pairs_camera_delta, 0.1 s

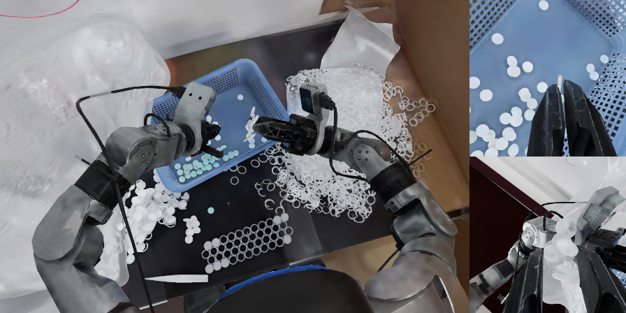R 34 -51 561, -92 -19 -35, -29 -31 91, 24. L -38 -52 678, 46 -20 86, 85 36 -37, 2. Camera 705, 0 -28 -96

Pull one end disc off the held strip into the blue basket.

R: position x=-2 y=-3 z=-3 rotation rx=-3.2 ry=-1.7 rz=+0.5 grip=-24 | L: position x=+0 y=-1 z=+11 rotation rx=-0.5 ry=-0.5 rz=-0.3 grip=-2
